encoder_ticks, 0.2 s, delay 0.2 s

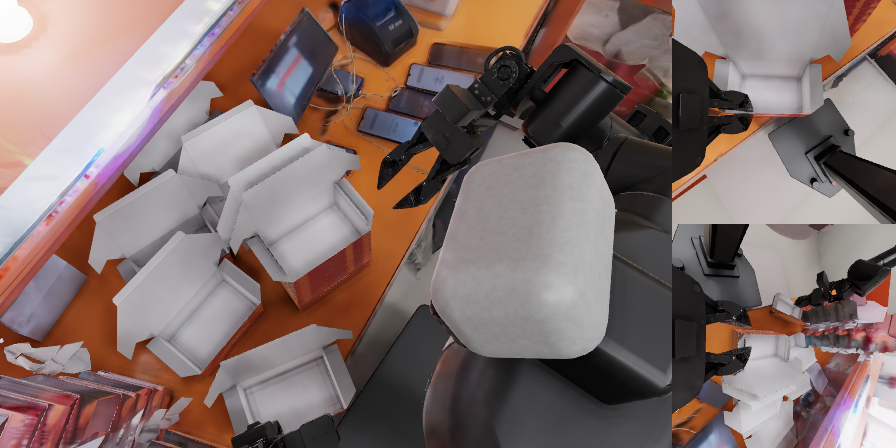R joints 15 -39 -18 -161 5 64 83, 294 -167 285, 29 65 -70, 95 -31 10, 36. L joints 84 99 39 -140 -12 28 -41, 231 230 55, 3 -23 -97, -85 51 -15, 2. Camera 139 190 1032, 24 -32 -92, -80 -59 0
2217,1604,1843,217,2101,2772,2989,36,2999,3175,2487,451,1917,2367,1580,2

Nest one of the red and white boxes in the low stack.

2217,1604,1843,217,2101,2772,2989,36,2953,3136,2510,394,1921,2384,1504,0
